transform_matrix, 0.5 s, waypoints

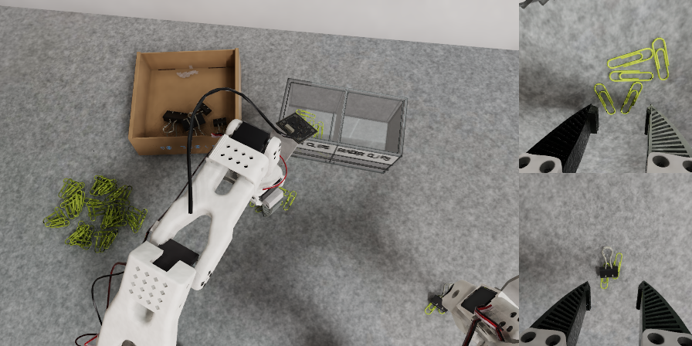R 115 -236 73, 19 -15 -97, -57 -82 2, 36. L 230 12 21, -11 4 -99, -64 -77 4, 35. Camera 113 -19 497, 31 6 -95, 10 -99 -3
right matrix: 0.801 -0.567 0.193 0.115 -0.546 -0.823 -0.153 -0.236 0.245 0.017 -0.969 0.073; gripper: 0.036
left matrix: 0.764 -0.637 -0.106 0.230 -0.637 -0.770 0.036 0.012 -0.104 0.039 -0.994 0.021; gripper: 0.035

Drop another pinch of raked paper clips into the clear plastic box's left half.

right matrix: 0.801 -0.567 0.192 0.115 -0.547 -0.824 -0.152 -0.236 0.244 0.017 -0.970 0.073
left matrix: 0.764 -0.637 -0.100 0.229 -0.637 -0.770 0.034 0.012 -0.099 0.038 -0.994 0.010; gripper: 0.029
